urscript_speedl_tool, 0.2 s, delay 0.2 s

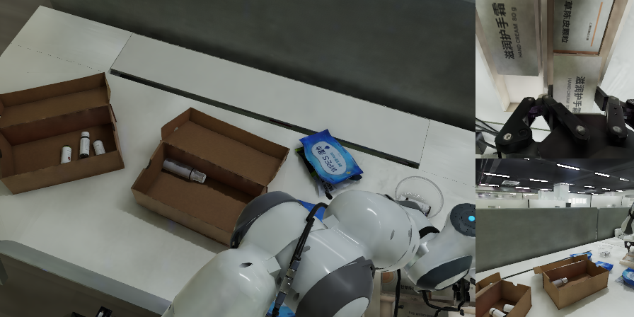R 503 1209 371, 25 97 -5, 15 1 99, 62. Camera 1253, 0 86 50, 100 0 0

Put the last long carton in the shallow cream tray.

speedl(in_tool([0.000, 0.001, 0.001, 0.01, 0.14, -0.02]), a=5)
rq_move(185)
